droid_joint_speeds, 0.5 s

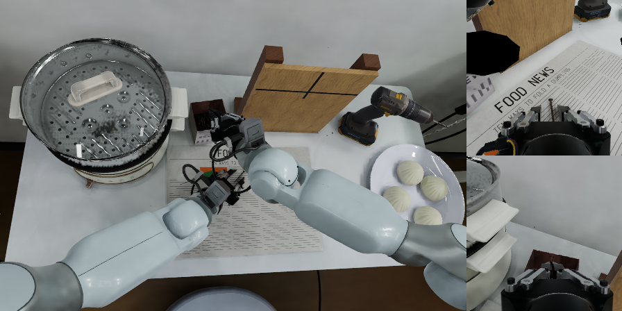R joints -7 77 -50 66 73 -17 31, 690 90 113, 75 33 -58, 40 -91 1, 6. L joints 1 -55 80 -80 -73 2 -10, 546 5 13, 52 -56 -65, -73 -68 -1, 29. Camera 304 196 864, 33 -20 -92, -7 -98 18

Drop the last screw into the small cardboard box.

[0.02, 0.00, -0.05, 0.00, 0.04, 0.03, 0.01, 1.00, 0.00, 0.00, 0.00, 0.00, 0.00, 0.00, 0.00, 0.68]
